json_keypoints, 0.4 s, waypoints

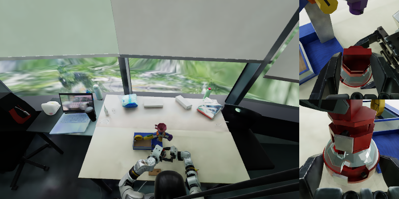R 333 -12 36, 15 95 -26, 99 -16 0, 67. L 329 2 105, 75 -44 -49, -50 -86 0, 33. Camera -73 66 1016, 70 4 -71, 6 -100 0
{"right": {"points": [314.6, -125.9, 67.6, 290.4, -4.6, 36.4, 375.9, -18.5, 36.1]}, "left": {"points": [238.9, 55.1, 163.7, 315.9, -20.6, 104.9, 342.6, 25.4, 104.8]}}

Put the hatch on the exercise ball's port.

{"right": {"points": [314.5, -125.9, 67.5, 310.3, -7.8, 36.3, 355.5, -15.1, 36.2]}, "left": {"points": [238.4, 54.7, 154.6, 323.0, -6.1, 94.2, 333.0, 11.2, 94.2]}}
